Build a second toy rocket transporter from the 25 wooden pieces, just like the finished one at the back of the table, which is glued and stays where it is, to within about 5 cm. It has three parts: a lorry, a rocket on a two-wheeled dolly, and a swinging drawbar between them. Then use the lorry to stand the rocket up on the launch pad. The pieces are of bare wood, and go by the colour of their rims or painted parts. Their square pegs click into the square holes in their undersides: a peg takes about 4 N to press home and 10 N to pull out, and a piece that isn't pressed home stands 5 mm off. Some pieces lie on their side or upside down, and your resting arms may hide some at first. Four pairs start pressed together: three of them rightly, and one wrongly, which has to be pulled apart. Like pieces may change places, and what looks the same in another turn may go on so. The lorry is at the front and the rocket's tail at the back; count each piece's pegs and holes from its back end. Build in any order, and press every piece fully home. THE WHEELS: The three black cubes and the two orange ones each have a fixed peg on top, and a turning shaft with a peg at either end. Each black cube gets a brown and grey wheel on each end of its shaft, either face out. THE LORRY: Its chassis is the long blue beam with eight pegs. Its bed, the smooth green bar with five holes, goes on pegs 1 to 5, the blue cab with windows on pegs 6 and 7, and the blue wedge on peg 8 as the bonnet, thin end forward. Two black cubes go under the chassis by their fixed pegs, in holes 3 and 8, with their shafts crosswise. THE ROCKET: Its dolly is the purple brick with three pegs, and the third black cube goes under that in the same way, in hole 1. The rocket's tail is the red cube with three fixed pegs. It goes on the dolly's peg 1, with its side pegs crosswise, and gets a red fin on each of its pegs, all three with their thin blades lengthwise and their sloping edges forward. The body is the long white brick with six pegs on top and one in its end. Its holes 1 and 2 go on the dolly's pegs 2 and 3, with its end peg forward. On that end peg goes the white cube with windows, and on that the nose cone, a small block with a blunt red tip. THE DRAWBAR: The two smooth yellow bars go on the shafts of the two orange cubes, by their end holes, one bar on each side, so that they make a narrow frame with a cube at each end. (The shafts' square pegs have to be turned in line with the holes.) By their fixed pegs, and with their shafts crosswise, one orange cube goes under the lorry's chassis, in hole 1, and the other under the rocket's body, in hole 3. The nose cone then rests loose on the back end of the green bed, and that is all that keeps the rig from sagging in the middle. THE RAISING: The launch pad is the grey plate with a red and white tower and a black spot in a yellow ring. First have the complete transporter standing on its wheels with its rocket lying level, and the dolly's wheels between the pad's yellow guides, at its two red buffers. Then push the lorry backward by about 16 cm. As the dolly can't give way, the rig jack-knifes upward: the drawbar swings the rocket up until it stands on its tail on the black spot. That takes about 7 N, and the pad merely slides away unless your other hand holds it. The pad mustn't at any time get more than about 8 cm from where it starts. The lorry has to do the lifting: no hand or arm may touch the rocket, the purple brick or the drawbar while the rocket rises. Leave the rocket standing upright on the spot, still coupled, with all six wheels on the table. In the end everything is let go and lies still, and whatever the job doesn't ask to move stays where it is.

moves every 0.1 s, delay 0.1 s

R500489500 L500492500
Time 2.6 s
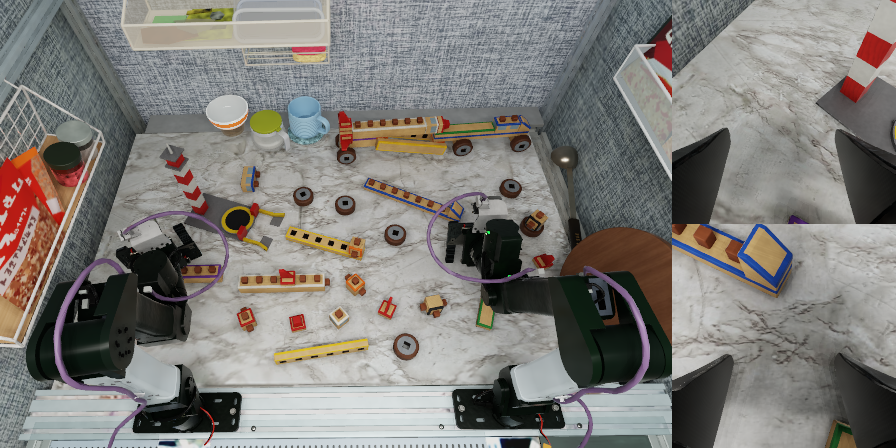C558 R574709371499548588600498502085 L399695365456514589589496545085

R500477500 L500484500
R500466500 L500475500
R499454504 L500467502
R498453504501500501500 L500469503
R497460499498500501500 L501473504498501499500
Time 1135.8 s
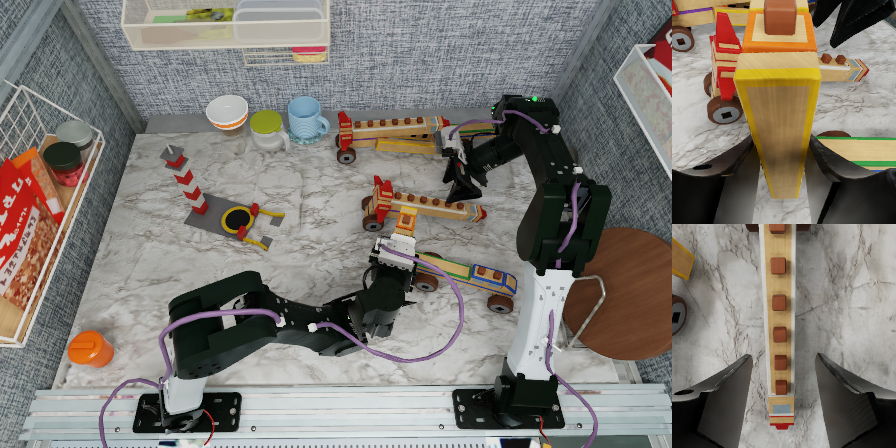C558 R558687390429570501500497600053 L531681352532504595595495468031

R495516496496499502500 L503509497499501502490
R495513496496499502500 L503509497
R495512496496499501500 L502509497499501502490
R495512496496499501500 L503509497499501502490
R496512496496499501500 L502509498499501502490
R496512496496499501500 L503509498499501502490
R496512496496499501500 L503509498499501502490
R495512496496499501500 L503509497499501502490
R496512496496499501500 L503508497
R496511496496499501500 L503509498499501502490
R496511496496499501500 L503509498499501502490
R496511496496499501500 L503509497499501502490
R496510496497499501500 L503509497499501502490
R496510496497499501500 L503509498
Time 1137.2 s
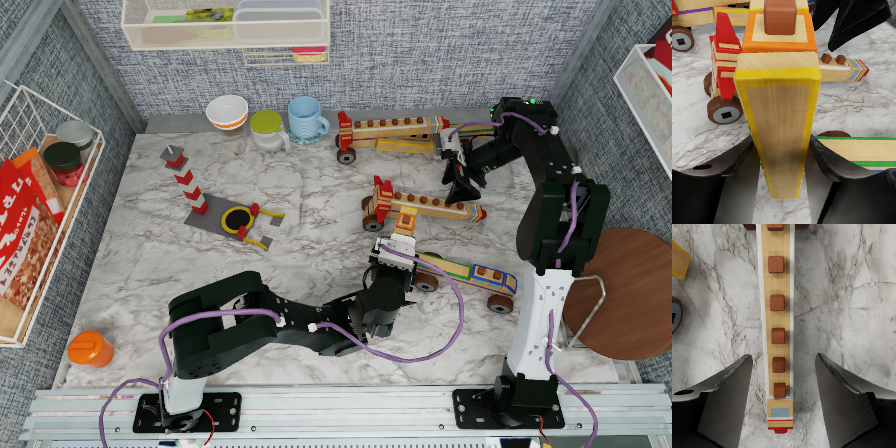C558 R558689390428570501500498600053 L531681352532504595595495468031

R496509496497499501500 L503509498499501502490
R496508496497499501500 L503509497499501502490
R496508497497499501500 L502509498499501503490
R496508497497499501500 L503509498499501502490
R496507497497499501500 L503509497499501502490
R496506497 L503508497499501502490
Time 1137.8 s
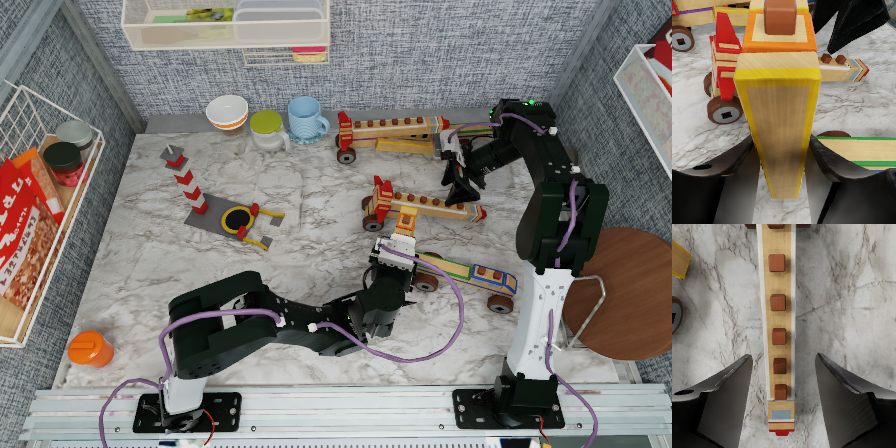C558 R558690390428570500500499600053 L531681352532504595595495468031

R496504497 L502509498499501503490
R496504497 L502509498499501502490
R496504497 L503509498499501502490
R496504497 L503509497499501502490
R496504497 L503509497499501502490
R496504497 L502508498499501502490
R496504497 L502508498499501502490
R496503497 L503508497
R497503497 L503509497499501502490
R497503497 L502509498499501502490
R497503497 L503508498
R497503497 L503508497
R497503497 L503509497499501502490
R497503497 L503509497499501502490
R498502497 L502509498499501503490
R499502497 L502509497499501502490
R500501497 L503509498
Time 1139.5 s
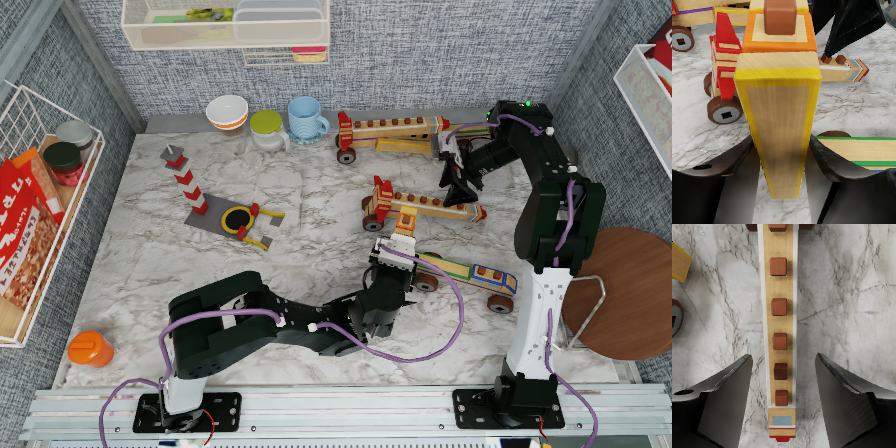C558 R557691390428569499499500600053 L531681352532504595595495468031

R500501497 L503509498499501502490
R500501497 L503508497
R500501497 L503508497
R500501498 L503509498
R500501498 L502509498499501502490
R500501498 L503508498
L503508497
L503508497499501502490
L503509497499501502490
L503509498
L503509498499501502490
L503508497499501502490
L502508498499501502490
L503509498499501502490
L503509497499501502490
L503509497499501502490
L503509497499501502490
L503508498
L503509497499501502490
L502508498
R496510500 L502508498
R493518500 L502508498
R493519501 L503509498
R493515506504500500500 L503508498
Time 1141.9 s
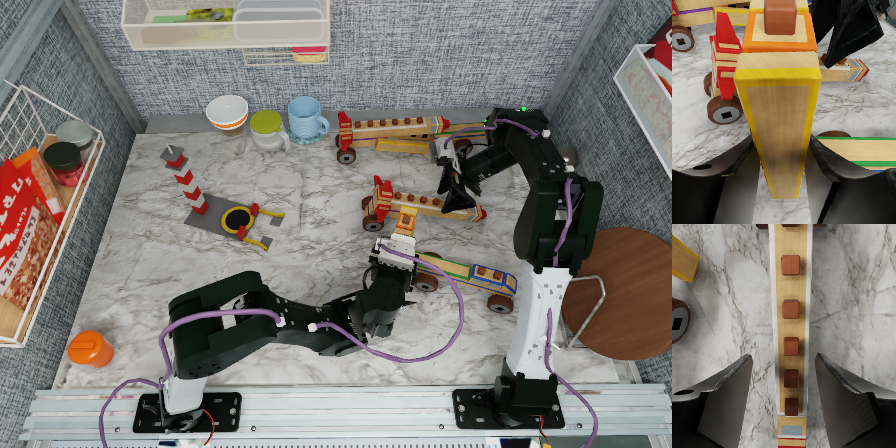C558 R555696386427569495498505600053 L531681352532504595595495468031

R494510510505500500500 L502508498
R495509510505501500500 L502508498
R496507510504501500500 L502508498
R497506508503501500500 L502508498
R497505508503502500500 L502507498
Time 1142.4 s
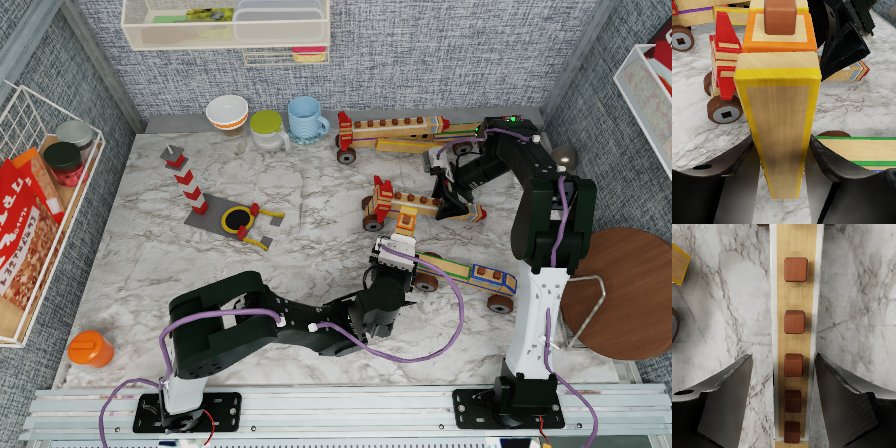C558 R553701387427569495496503600053 L531682352532504595595495468031

R497506507503502500500 L502508498
R497507506 L502507498
R496506507503502500500 L502506498
R497502509503502500500 L502506498
R498500508503502500500 L502505498
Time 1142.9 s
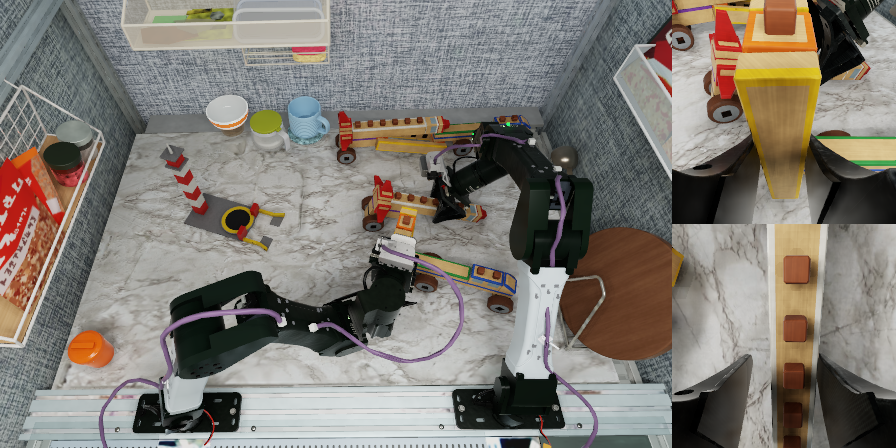C558 R553704387427568495496503600053 L531682352532504595595495468031

R499497508503502500500 L502505498
R500497507503502500500 L502505498
R500497506 L502505498
R500497506 L502506498
R500496506 L502505498
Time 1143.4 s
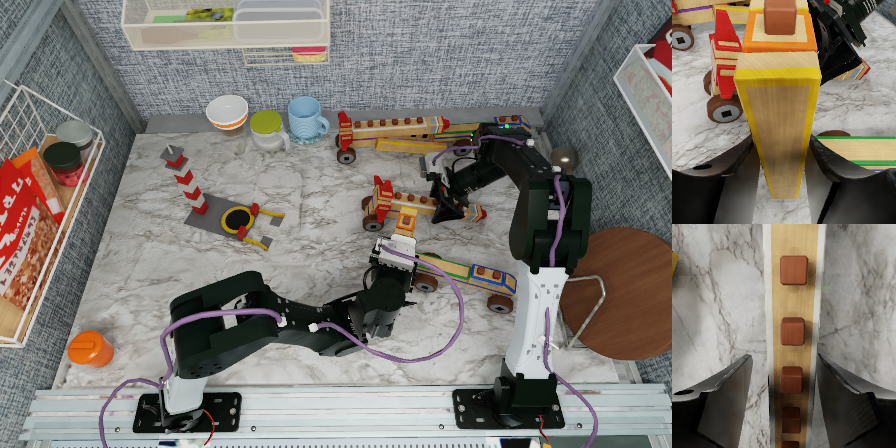C558 R552705387427568496497503600053 L531682352532504595595495468031

R500495506 L502505498
R500495506 L501503499
R500495506 L501503499
R500495506 L501503499
R500495506 L501503499
R500495506 L501503499
R500495506 L501503499
R500495506 L501503499
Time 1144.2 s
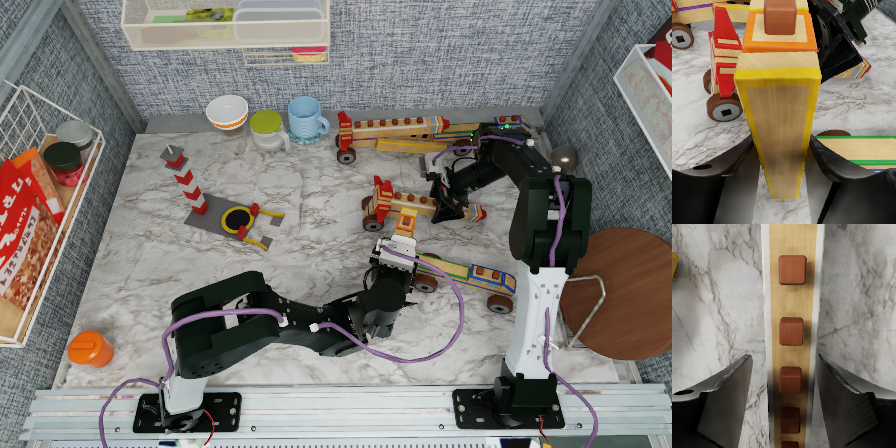C558 R552705387427568496497502600053 L531683352532505595595496468031

R500495505 L501503499
R500495503 L501502499
R500495503 L501502499
R500495503 L501503499
R500495502 L501502499
R500495502 L501502500
R500495502 L501502499
R500495502 L501503500
R500495502 L501503499
R500495502 L501502499
R500495502 L501503499
R500495502 L501503500
R500496502 L501503499
R500496502 L501502500
R500496502 L501502499
R500496502 L501503499
R500496501501500500460 L501503499
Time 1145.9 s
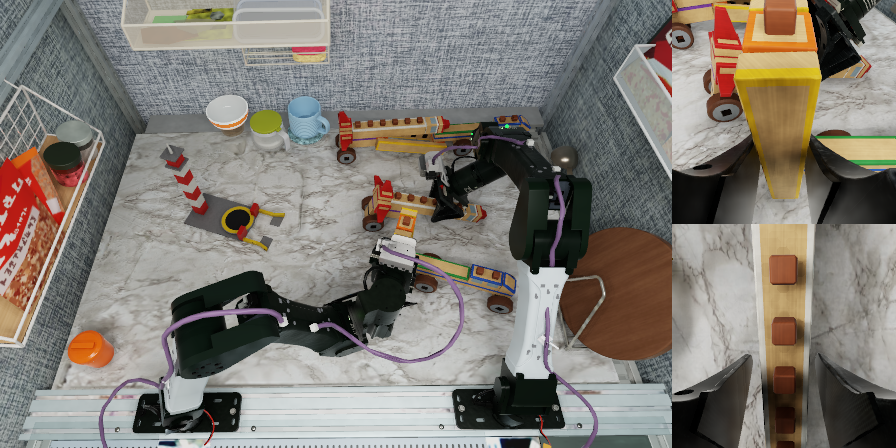C558 R552705388427568498498502600053 L531683352532505595595496468031

R500496501501500500460 L501503500
R500496501501500500460 L501502500
R500496501501500500469 L501502500
R500496501501500500469 L501503499
R500496501501500500469 L501503499
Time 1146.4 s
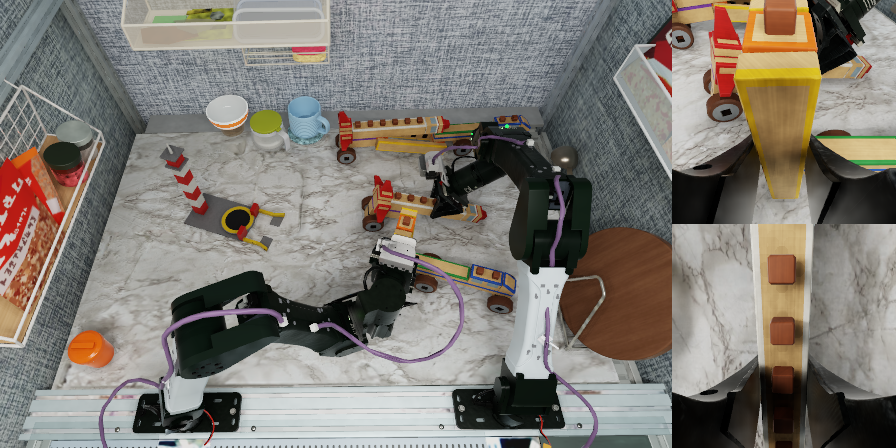C558 R552705388427568498498501600032 L531683352532505595595496468031

R500483500 L501502499
R500470500 L501503500
R498447499505503502490 L501503499
R495427498509505504490 L501503500
R491413493513508506490 L501502499
R491428493511506506490 L501502499
R488432489510507508490 L501502499
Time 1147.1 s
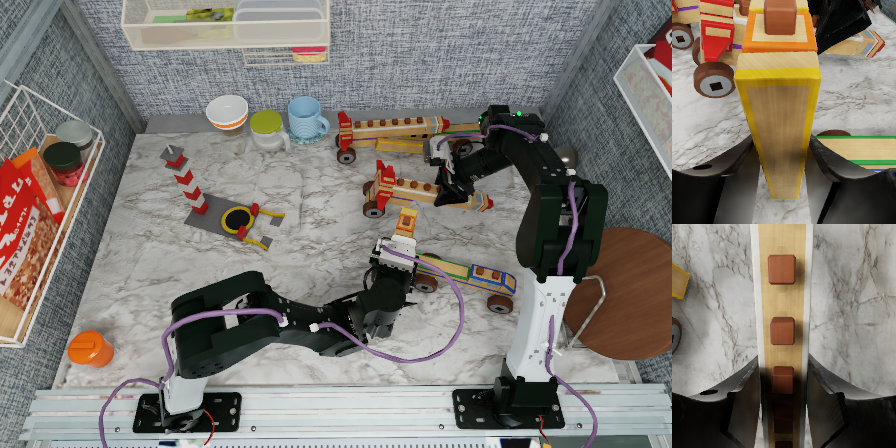C558 R552689388427568506503494600032 L531683352532505595595496468031

R482441485507506509490 L501502499
R478441479505507508490 L501503500
R473434472504508506490 L501503500
R470428468503508504490 L501503500
R470435462499509499490 L501502500
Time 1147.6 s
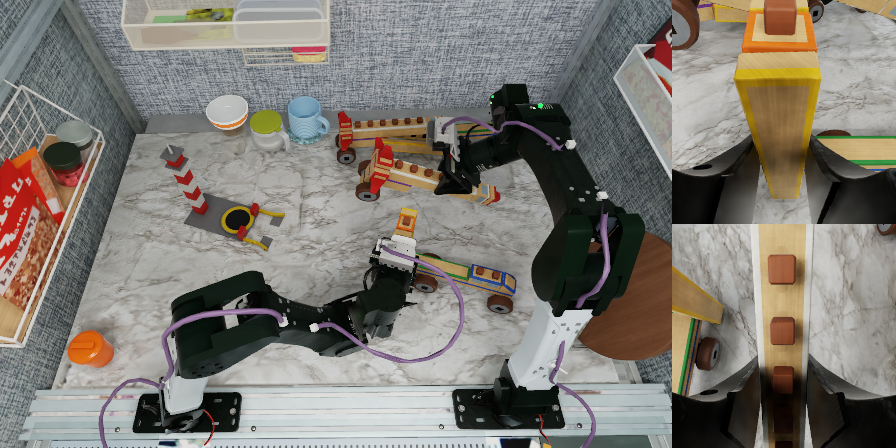C558 R547667380426565516512488599032 L531683352532505595595496468031

R474447459493511495490 L501503500
R482462461490512490490 L501502500
R488471464489513487490 L501502500
R496480467490513486490 L501502500
R500485470492513485490 L501502500
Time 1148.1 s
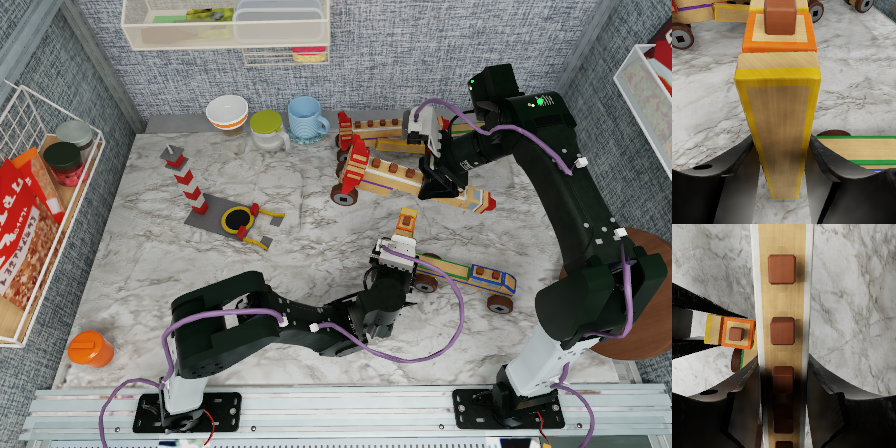C558 R535651363432572515518497598032 L531683352532505595595496468031

R503490474494512486490 L501502500
R504492478497511486490 L501502499
R505491488501508490490 L501502499
R506495495503507492490 L501502500
R507497500505506494490 L501502500
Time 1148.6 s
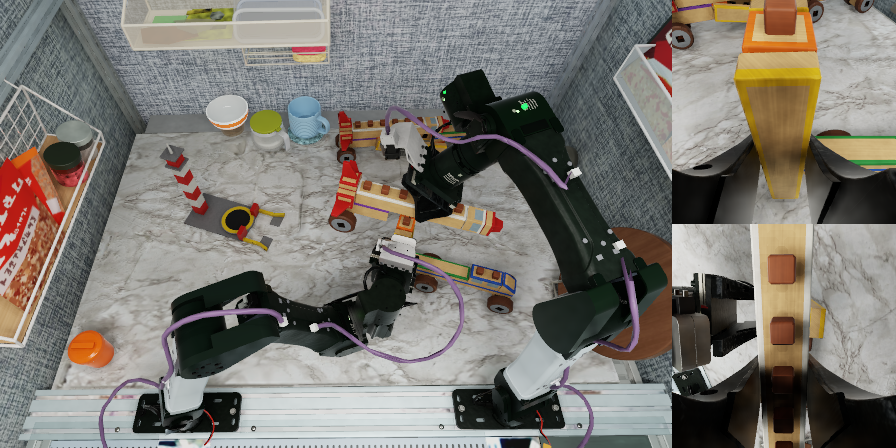C558 R534651351445583509526507596032 L531683352532505595595495468031

R507500502505505495490 L501502500
R505502502505504495490 L501502499
R504503507505503497490 L501502500
R504504510506502498490 L501502500
R504504512507502499490 L501502500
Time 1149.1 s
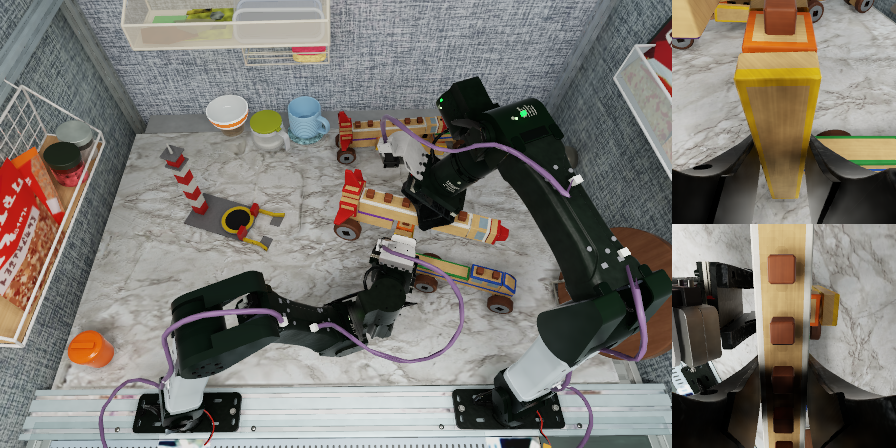C558 R535653348450586509530508595032 L531683352532505595595495468031

R504504514508501500490 L501502500
R504501515509501500490 L501502499
R503498516509501500490 L501502499
R502495516509501500490 L501502500
R502494516509501500490 L501502500
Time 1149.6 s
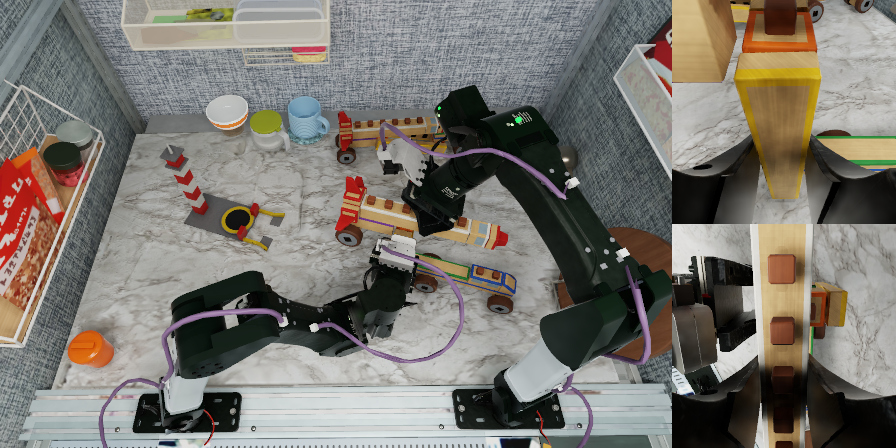C558 R536656347451587508530508595032 L531683352532505595595495468031

R502494515508501500490 L501502499
R502495515508501500490 L501502500
R502495515508501500490 L501502500
R502495515508501500490 L501502500
R502494515508501500490 L501502500
R502494515508501500490 L501502500
R502495514508501500490 L501502500
R502495512507501500490 L501502500
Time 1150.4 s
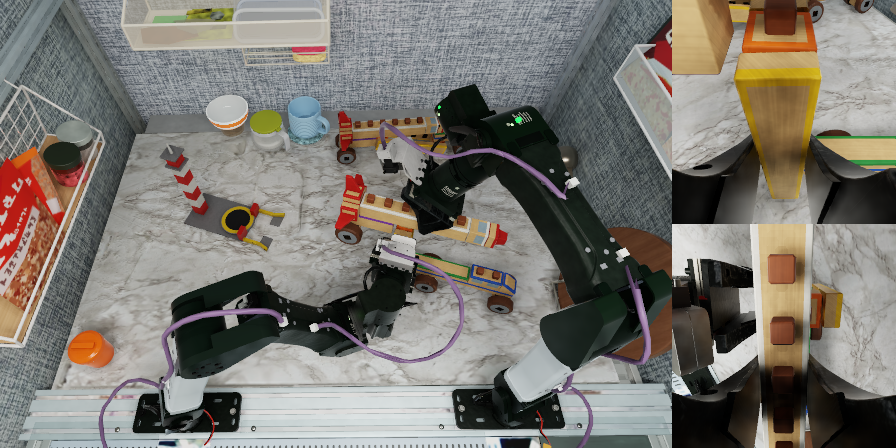C558 R536656348451587509531507595032 L531683352532505595595495468031

R502495511507501500490 L500502500
R502495510506501500490 L500502500
R502495510506501500490 L499502500
R502495510506501500490 L499502500
R502495510506501500490 L498502500
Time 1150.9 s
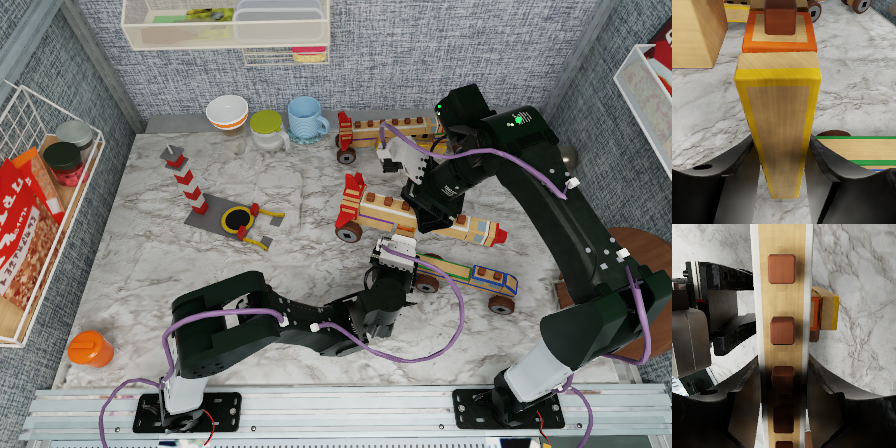C558 R535656349451587510531506595032 L532683352533505594594494467031

R502495510506501500490 L498502500
R502495510506501500490 L498502500
R502495510506501500490 L498502500
R502496509505500500490 L498502500
R502496507504500500490 L498502500
R502497504 L498502500
R501498503 L498502500
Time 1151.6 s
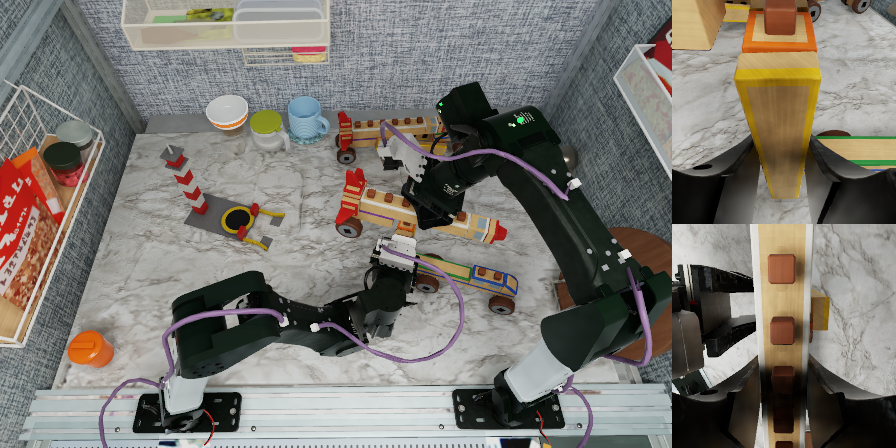C558 R536655350451586513531503595032 L532683352533505594594494467031

R501498503 L498502500
R501498503 L498502500
R501498502 L499502500
R501498502 L498502500
R501498502 L499502500
R501498502 L498502500
R501498502 L498502500
R501498502 L498502500
R501498502 L498502500
R500498502 L498502500
R500498501 L498502500
R499498501 L499502500
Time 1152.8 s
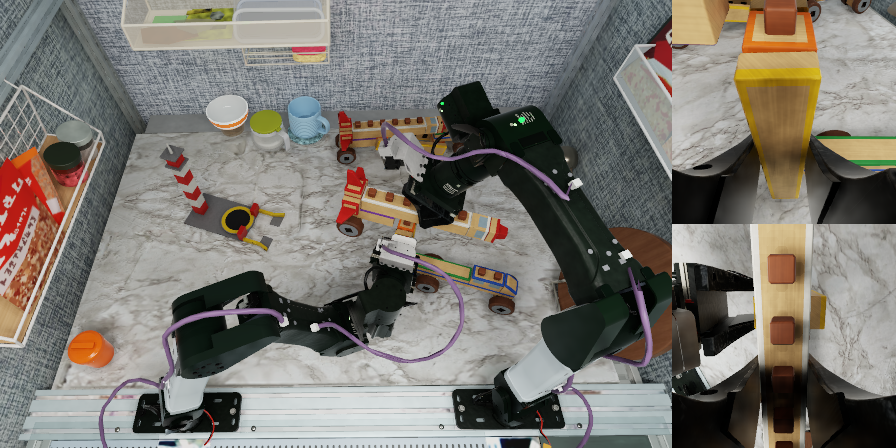C558 R536655351451586514531502595032 L532683352533505594594494467031

R499498501 L499502500
R499498501 L498502500
R499498501 L499502500
R499498501 L499502500
R502501501 L499502500
R504504501 L499502500
R506506501501501500490 L499502500
R505508500 L499502500
R504511498
R503513499
R502514499
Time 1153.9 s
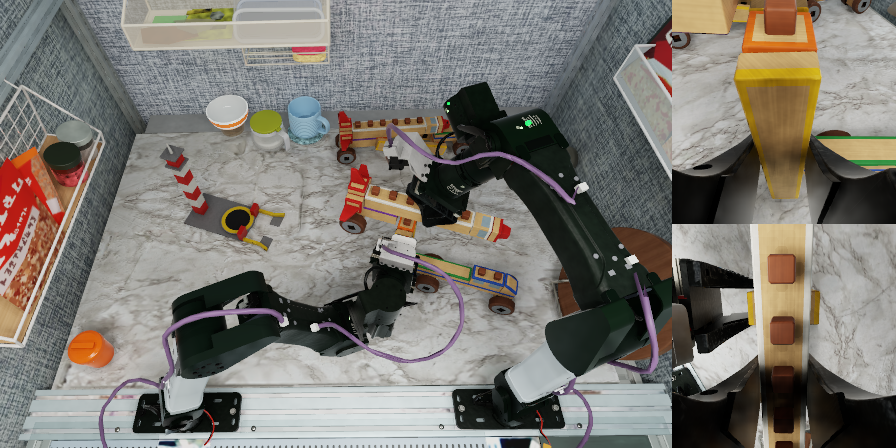C558 R538655352451585517532499595032 L532683352533505594594494467031

R502513499
R501510499
R500508498
R501507498
R501507497
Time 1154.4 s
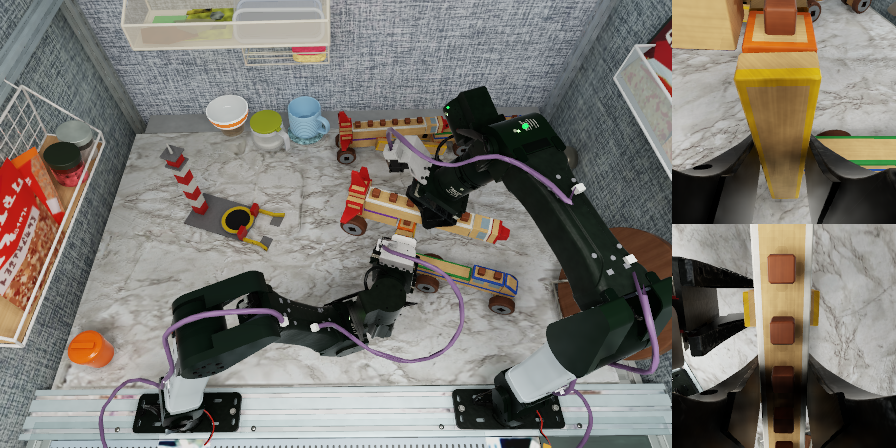C558 R538657352451586517532499595032 L532683352533505594594494467031

R501507497
R501507497
R501507497
R501507497
R501507497
R501507498
R500505498
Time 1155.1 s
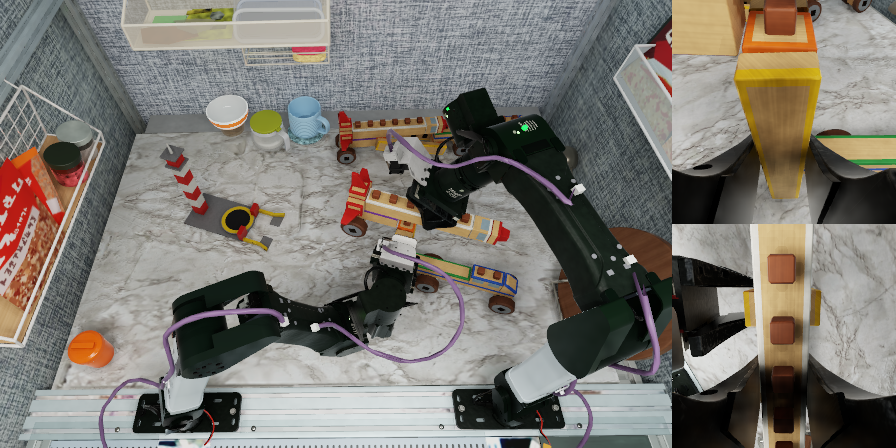C558 R538658352451586516532500595032 L532683352533505594594495467031

R500502499
hold
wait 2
R499503499
R500505499
R500506499
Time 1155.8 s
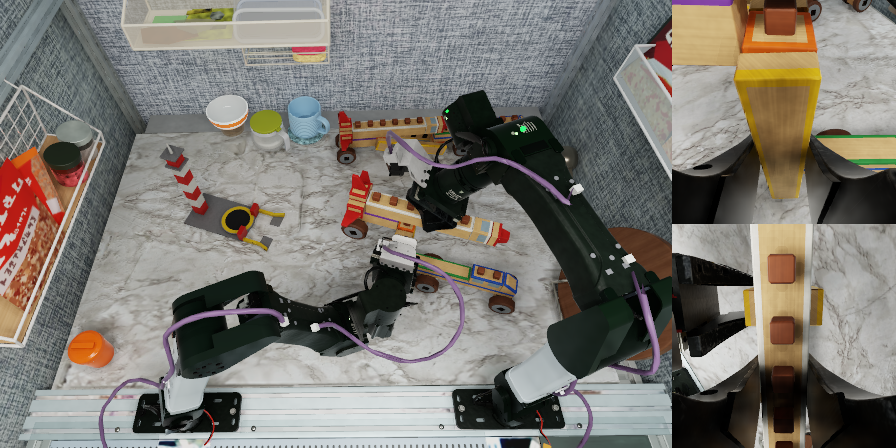C558 R538659351452586516532501595032 L532683352533505594594495467031

R500505500500500502490
R500503500
hold
hold
hold
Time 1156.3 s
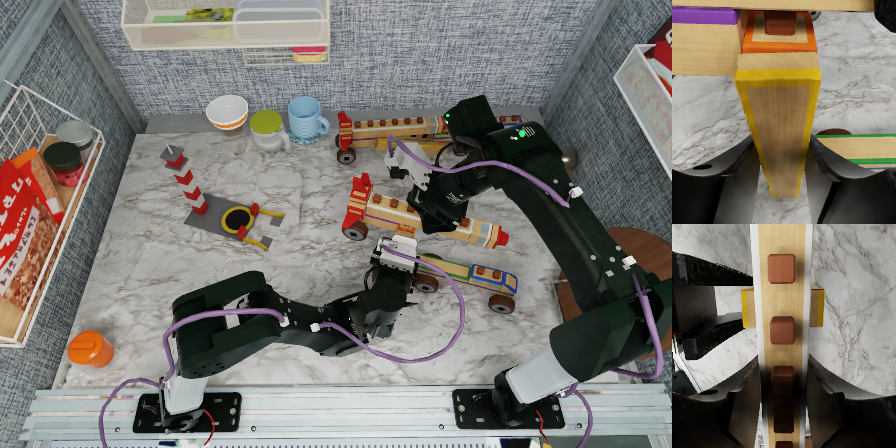C558 R539661351451586516532500595032 L532683352533505594594495467031

hold
hold
R499500498
hold
hold
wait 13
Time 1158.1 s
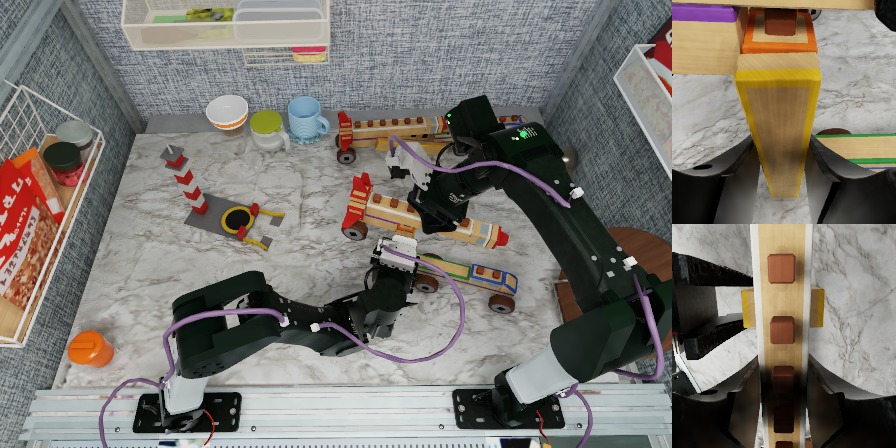C558 R539661351450585516532501595032 L532683352533505594594496467031

hold
hold
hold
hold
hold
hold
hold
R500501499
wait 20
R500502501500499499490
R500504502499499499490
R500505502
R500506502
R500506502498500499490
R500507503
R500506503
R500506503
R499506502
R499506502
R499506502
R500506503
R500506503
R500506503
R499506502
R499506502
R499506502
R500506503
R500506503
R500506503
R500504502
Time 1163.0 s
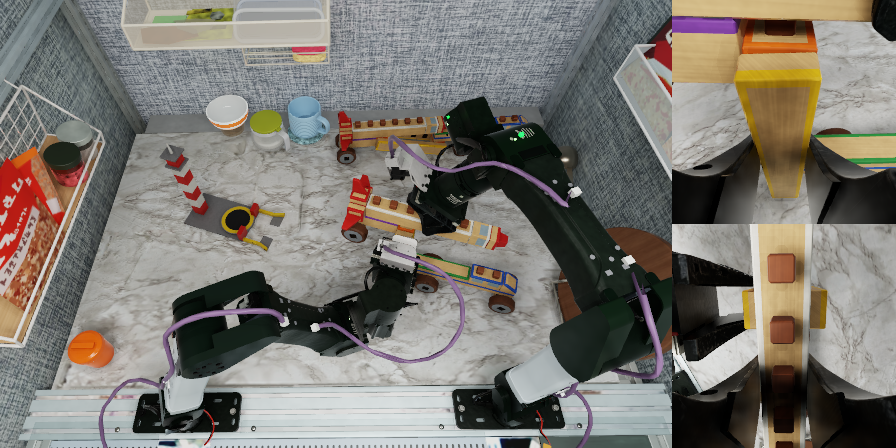C558 R538662351450585515532502595032 L532683352533505594594496467031

R500503502
R500503502
R500505501
R500506500
R501507499
R501506499
R501504499
R501503499
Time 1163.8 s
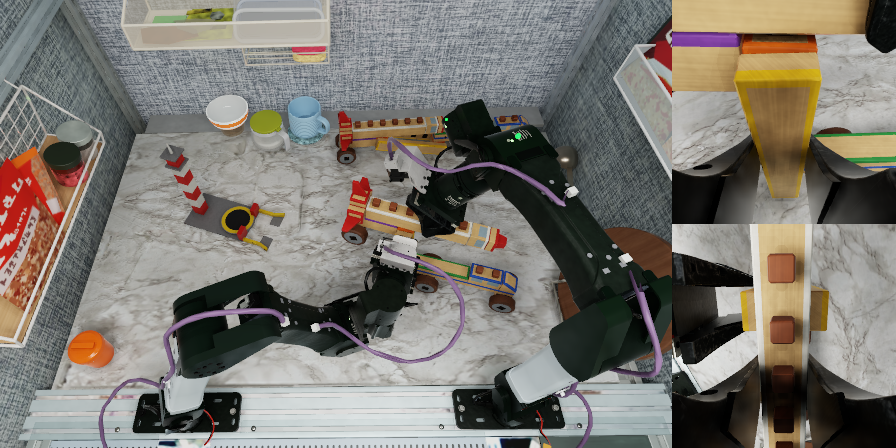C558 R539663351451586514532503595032 L532684352533505594594496467031

R501501499 L500497500
R501501498 L500497500
R501501498 L500497500
R501501498 L500497500
R501501498 L500497500
R501501498 L500497500
R501501498 L500497500
R501501498 L500497500
R501501498 L500497500
R501500499 L500496500
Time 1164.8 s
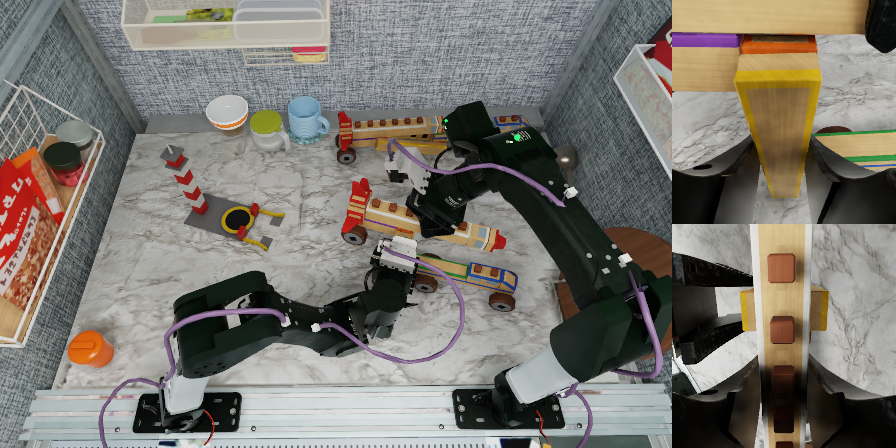C558 R538664351450586514532503595032 L531684352533506594594496467031

R502500499 L500496500
R502500499 L500496500
R503504497499500498490 L500496500
R504509496498501497490 L500496500
R506513494496501496490 L500496500
R508516493495501495490 L501496500
R510518492493502494490 L501495500
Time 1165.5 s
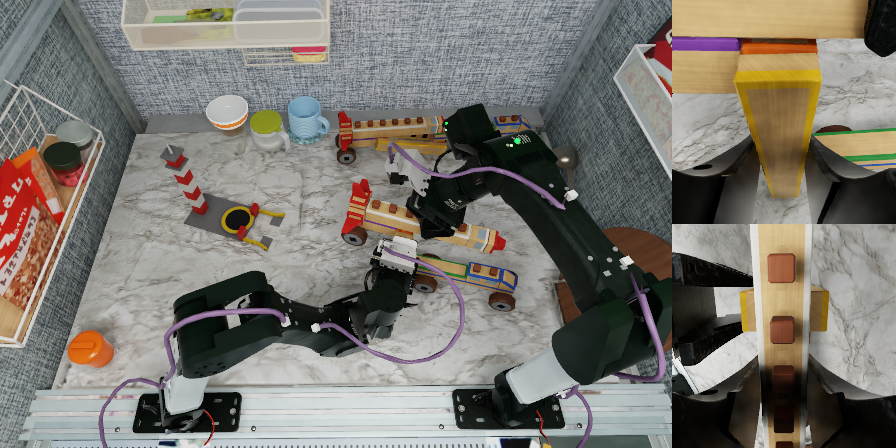C558 R538665351450585515532502595032 L531685352533506594594497467031

R511520491492502494490 L501495500
R512522489491502493490 L500495501
R513526487490502491490 L500495501
R515530486488502490490 L500495500
R516534485487502489490 L500494501
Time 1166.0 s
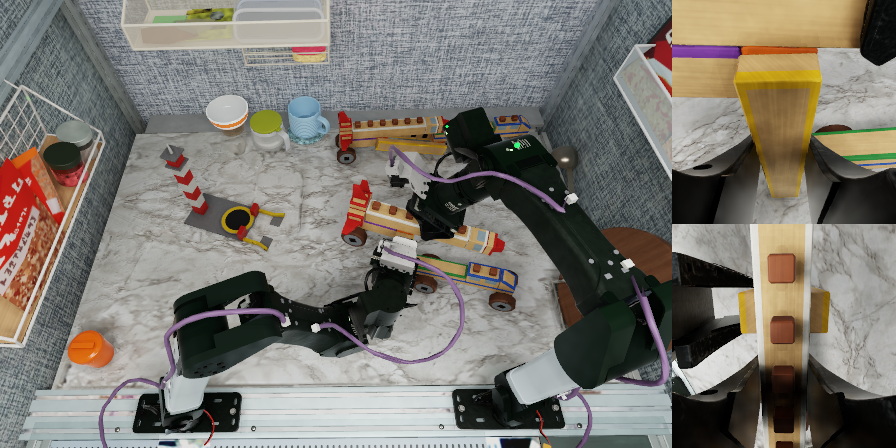C558 R538666351449585516532501595032 L531685352533506594594497467031

R517533485486502489490 L500495501
R516532485486502489490 L500495501
R515529486486502489490 L501494500
R514527486487502490490 L501495501
R511520489489502492490 L501494501
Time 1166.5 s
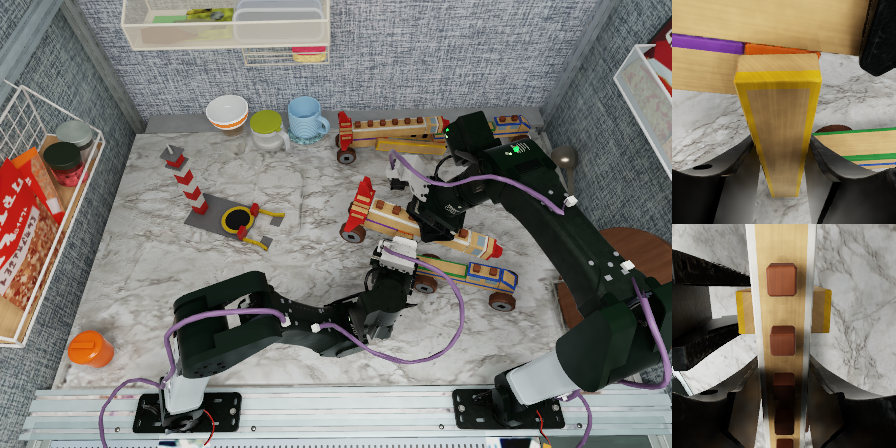C558 R539667351450585517532501595032 L531685352533506594594497467031

R508513493492501494490 L501494501
R505506495494501496490 L501494501
R502499498496500498490 L501494501
R499493500499500500490 L501494501
R496486503501499502490 L501495500
R497486503 L501495500
R497487503 L500495501
R496489503 L500497501
R496491503
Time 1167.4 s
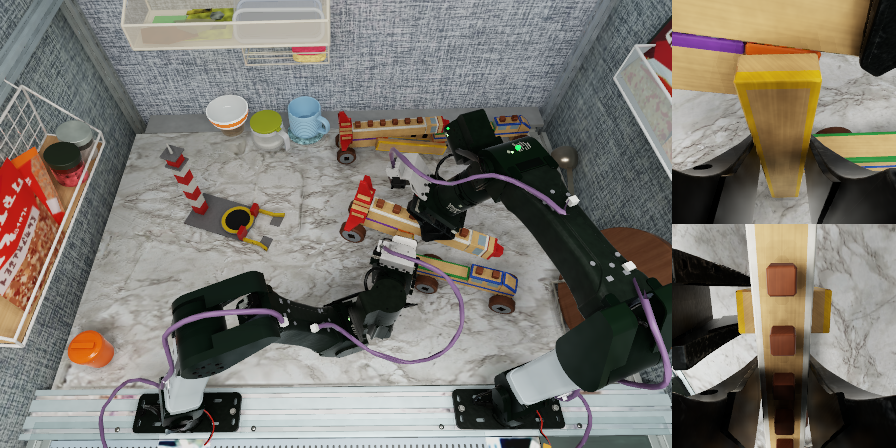C558 R539666350450585517532501595032 L532684352533506594594496467031

R496491504
R497491504
R497491504
R496491504
R496491503
R496491503
R496491504
R497491504
R497491504
R496491503 L500499500500500500517
R496491503 L500499500500500500517
R496491503 L500499500500500500516
R497491503
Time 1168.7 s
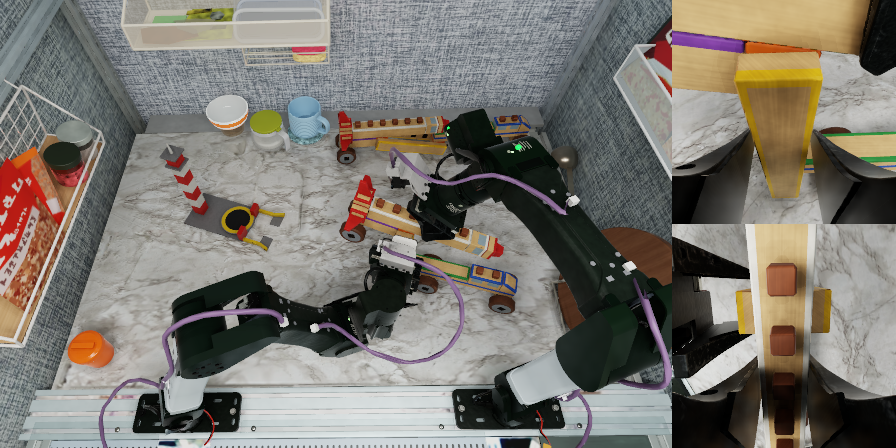C558 R539666350450585517532500595032 L532684352533506594594496467046

R497492504
R497493503
R496495504
R496494504 L496500488
R496494504 L491500475
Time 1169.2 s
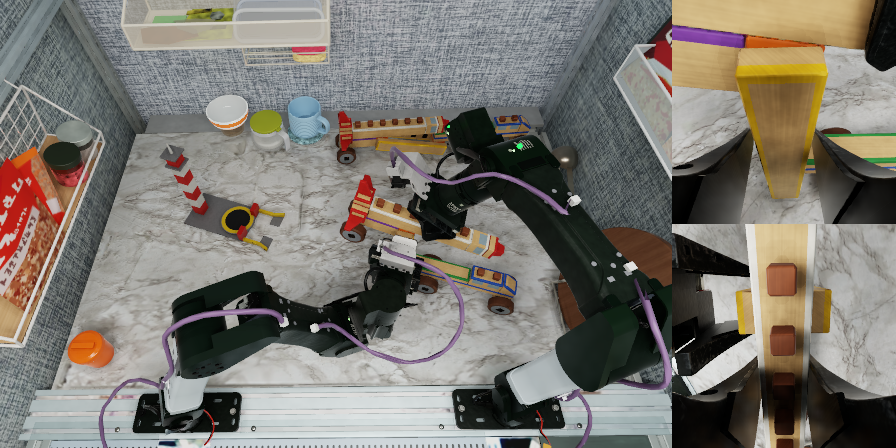C558 R539665350450585516532500595032 L531684352533506594594496467047

R496494504 L485500464
R496495504 L482501457500500501500
R496494504 L481500459
R496495504 L479501462
R496495504 L483503475499497499500
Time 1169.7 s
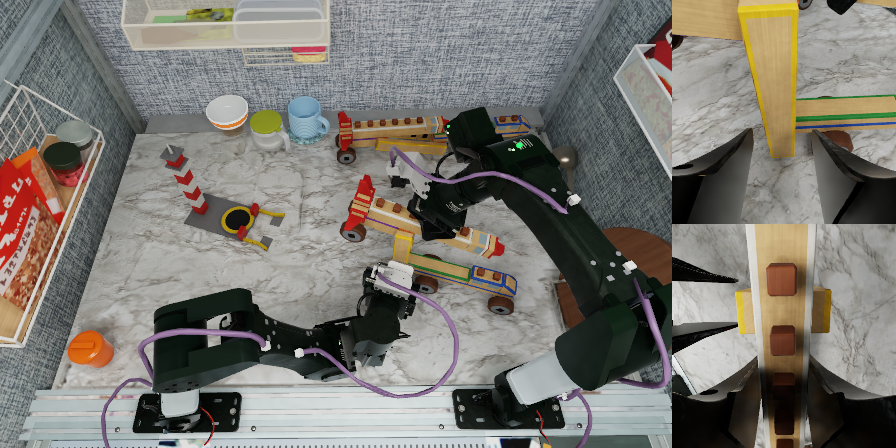C558 R539665350450585516532501595032 L528683338536506593593498464047

R496495504 L488504488499497499500
R495495505499500498490 L492504498499496499500
R493496506497500493490 L493507501499497500500
R492497507495501489490 L494507501
R492499506495501486490 L495507500
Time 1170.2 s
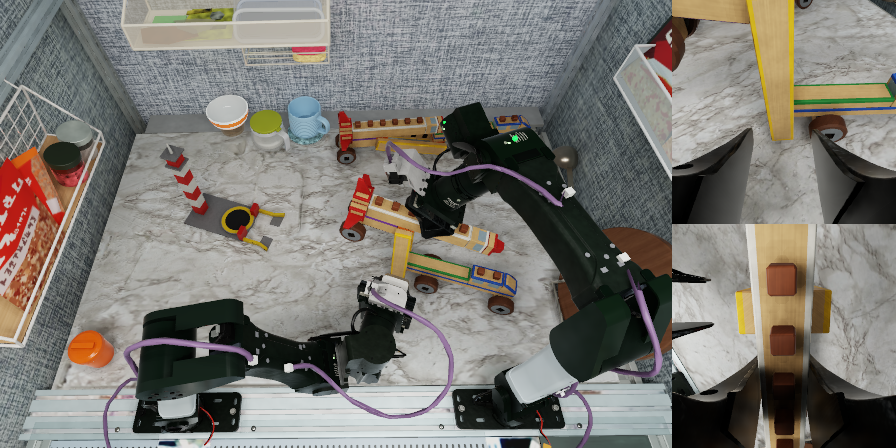C558 R538665352452587514531502595032 L526682333535505594594497465047

R488501506496502489490 L495508500
R485503506498503493490 L495508500
R479507508499503495490 L495508500
R474509510500503497490 L495507500
R469514513501503498490 L495508500
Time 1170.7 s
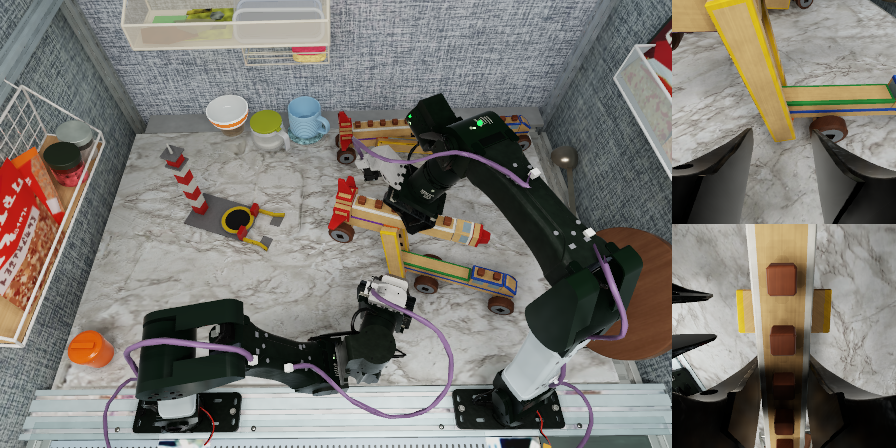C558 R531665354460591509530504595032 L526682333535505594594497466047

R468518515501503498490 L496507500
R470522515501504498490 L496506500
R472524515502504499490 L496507500
R475526515503504500490 L496506500
R476528515504504500490 L496507500
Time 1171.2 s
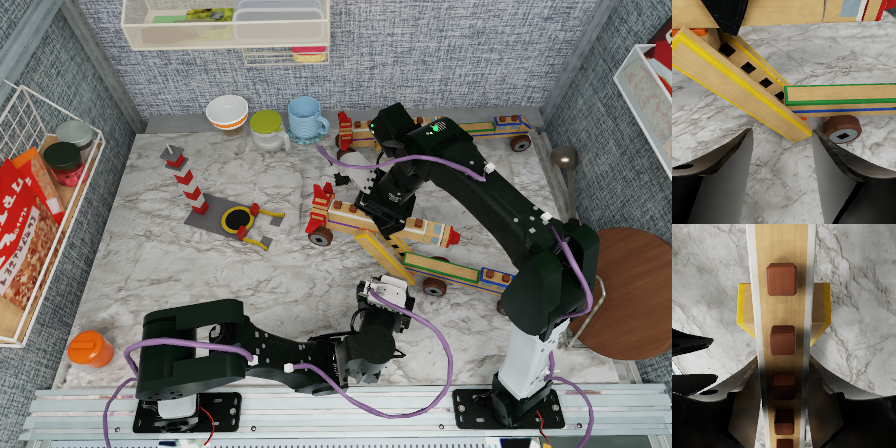C558 R520673357462592507530505595032 L526682333534505594594497466047

R480532513504503500490 L496506500
R483536512503503500490 L496506500
R488537510503503500490 L496506500
R491535509503503499490 L496507500
R494525508503503499490 L496507500
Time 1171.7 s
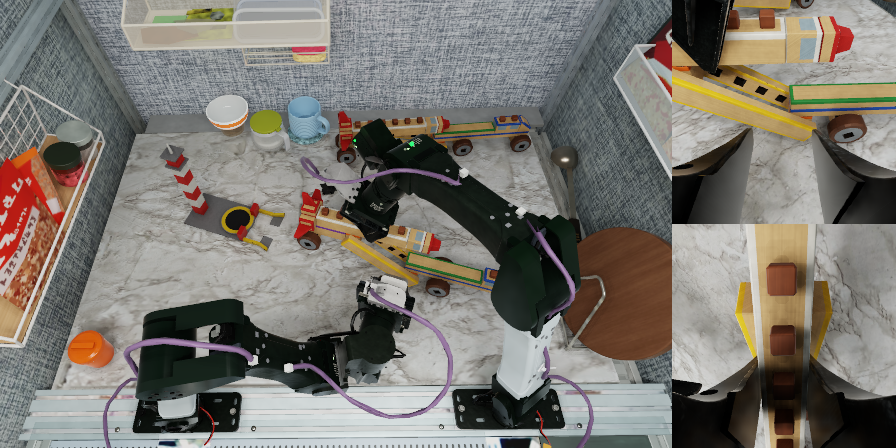C558 R514683359461592508531504595032 L525682333534505594594497466047

R492522508503503500490 L497506500
R492519508504502500490 L498504500
R492518508504502500490 L498504500
R492518507504502500490 L498504500
R493517507503502500490 L498504500
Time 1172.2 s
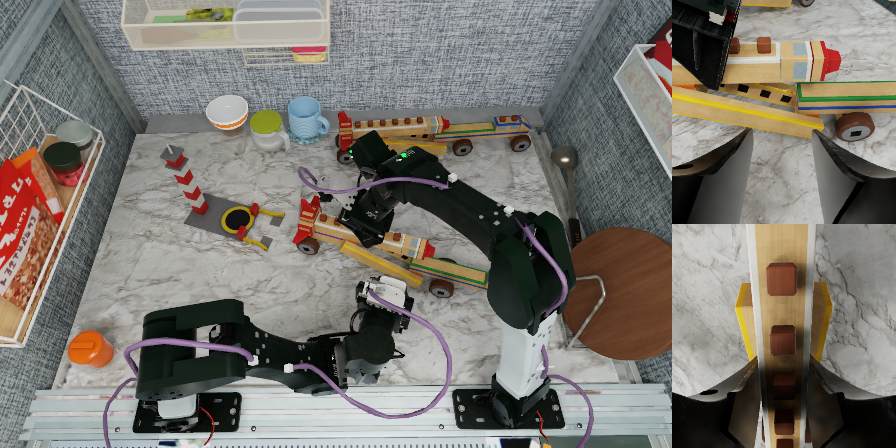C558 R512690360461592509532504595032 L525683333534505594594497466047

R494515507504502500490 L498504500
R494514507503502500490 L498504500
R495514506503502500490 L498504500
R495513506503502500490 L499503500
R495512505504501500490 L499502500
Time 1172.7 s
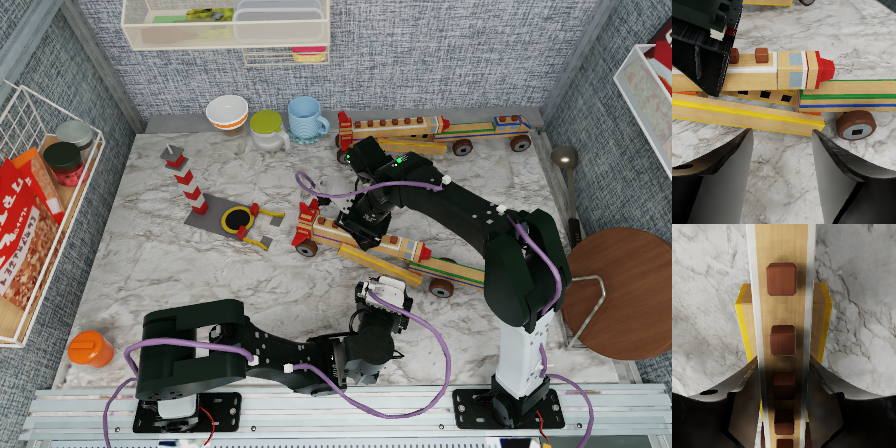C558 R511694360461592509532504595032 L525683333534506594594497466047

R496511505503501500490
R496510505503501499490
R497508505503501499490
R497507504503501500490
R498507504503501499490
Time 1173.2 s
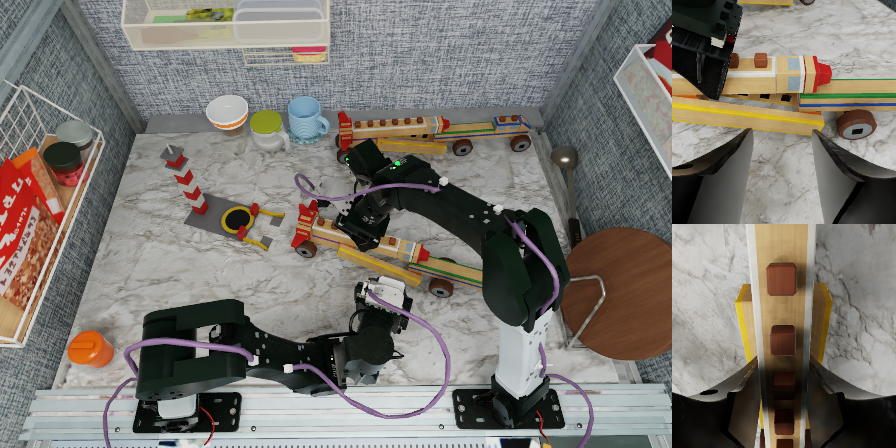C558 R511695361461592509532504595032 L524683333534506594594497466047

R498507504503501499490
R498507504503501499490
R498507504503501499490
R498507504503501499490
R499506504503502499490
R501505503
R504504502
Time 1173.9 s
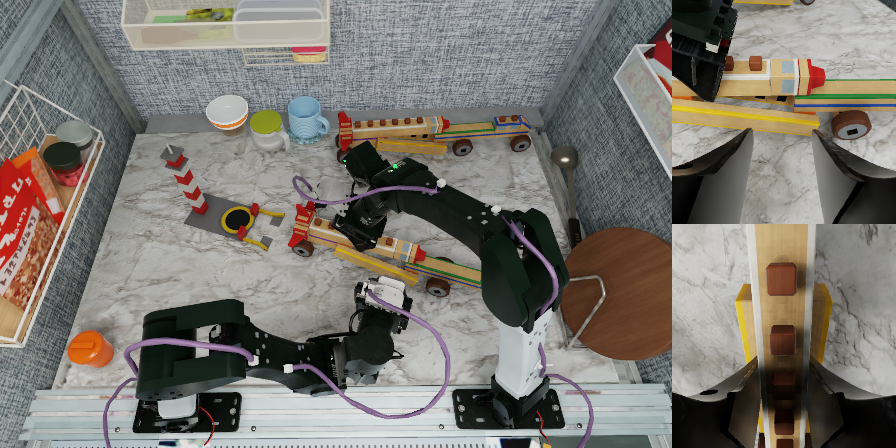C558 R509696361460591511532502595032 L524683333534506594594497466047

R506504501
R506504501
R506503501
R506503501
R507503501
R507503500
R506503500
R506503500
R507503500499501498518
R507503500499501498518
R507503500499501498517
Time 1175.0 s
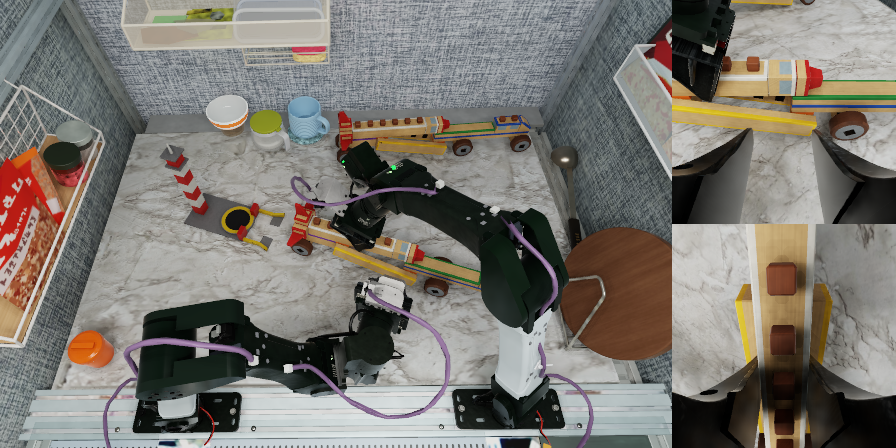C558 R508696362460591513532501595040 L524683333534506594594497466047

R507504498
R508504497498501497500
R508504496498500497500
R508504496498500497500
R509489495498500498500 L494491503499499500460
R509474494 L487480506499497500460
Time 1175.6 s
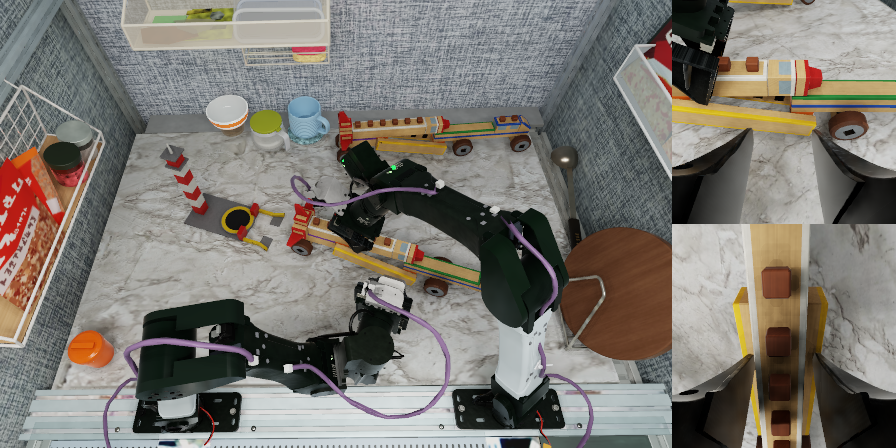C558 R508696362459590514532500595049 L524683333534506594594497466042

R516463491498500498505 L473479511497495500464
R522454490498499499505 L463478517497492497493
R529451488 L455487520496490497500
R527460488 L466497515496492499500
R533470484497497500500 L467503513496493500500
